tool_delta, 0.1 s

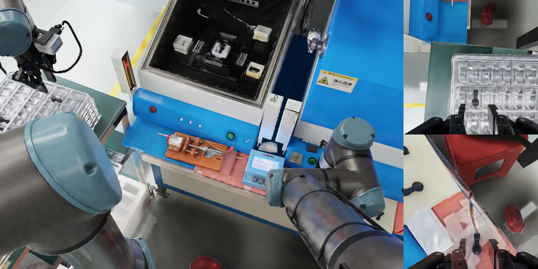R 313 920 401, 0 100 0, -86 0 -51, 34. L -388 688 600, 0 100 1, -32 1 -95, 34. Camera 937, 0 84 54, 100 0 0

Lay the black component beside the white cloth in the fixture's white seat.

R500500500500500500500 L500500502
